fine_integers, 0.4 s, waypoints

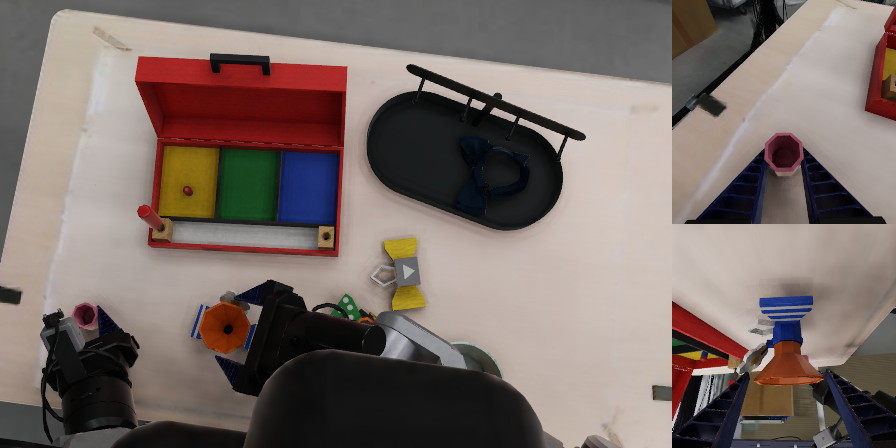R 185 158 85, 10 63 -77, -99 16 0, 81. L 178 371 30, 70 41 -58, 50 -86 0, 34. Camera 137 10 1222, 18 2 -98, 14 -99 0
18478,15773,8534,-16598,19384,5915,8128,17755,37145,2974,-25046,-6747,-12902,3368

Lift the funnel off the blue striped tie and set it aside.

18437,15883,8563,-16609,19359,5935,4029,17815,37123,2986,-25141,-6723,-12873,0
